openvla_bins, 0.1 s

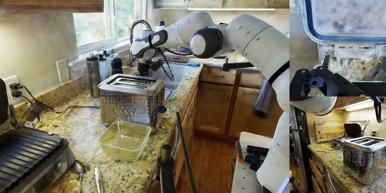R -23 -57 1222, -12 89 44, -38 37 -85, 87. Camera 482, 0 -91 -41

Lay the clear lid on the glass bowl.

129 131 129 128 128 128 255
